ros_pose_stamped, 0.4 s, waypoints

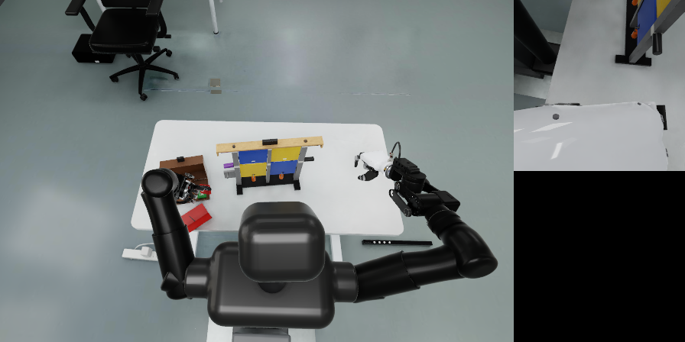R 400 -324 278, -3 50 -87, 98 18 7, 37, tips -54 108 197, -55 181 186, -64 128 153, -84 130 144, -104 131 134. L 400 277 89, 46 -68 -57, 34 73 -59, 60, tips 39 112 194, 41 193 191, 56 130 159, 76 134 150, 96 137 141. Camera -93 30 1190, 47 2 -88, 3 -100 -1
right_pose: {position: {x: 0.4002, y: -0.3236, z: 0.2783}, orientation: {x: -0.611, y: -0.749, z: -0.190, w: 0.173}}
right_gripper: {position: 0.0374}
right_thumb: {thumb_x: -0.0536, thumb_y: 0.1085, thumb_z: 0.1967}
right_index: {index_x: -0.0550, index_y: 0.1812, index_z: 0.1862}
right_middle: {middle_x: -0.0635, middle_y: 0.1283, middle_z: 0.1526}
right_ring: {ring_x: -0.0840, ring_y: 0.1305, ring_z: 0.1443}
right_little: {little_x: -0.1035, little_y: 0.1309, little_z: 0.1339}
left_pose: {position: {x: 0.4002, y: 0.2766, z: 0.0887}, orientation: {x: 0.075, y: 0.883, z: -0.360, w: 0.292}}
left_gripper: {position: 0.0595}
left_thumb: {thumb_x: 0.0389, thumb_y: 0.1117, thumb_z: 0.1942}
left_index: {index_x: 0.0407, index_y: 0.1929, index_z: 0.1910}
left_middle: {middle_x: 0.0556, middle_y: 0.1304, middle_z: 0.1590}
left_ring: {ring_x: 0.0757, ring_y: 0.1343, ring_z: 0.1501}
left_little: {little_x: 0.0956, little_y: 0.1375, little_z: 0.1410}

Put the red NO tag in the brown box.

right_pose: {position: {x: 0.4003, y: -0.3235, z: 0.2783}, orientation: {x: -0.611, y: -0.749, z: -0.190, w: 0.173}}
right_gripper: {position: 0.0419}
right_thumb: {thumb_x: -0.0537, thumb_y: 0.1090, thumb_z: 0.1967}
right_index: {index_x: -0.0551, index_y: 0.1806, index_z: 0.1863}
left_pose: {position: {x: 0.4046, y: 0.3067, z: 0.0757}, orientation: {x: 0.257, y: 0.907, z: -0.271, w: 0.195}}
left_gripper: {position: 0.0148}
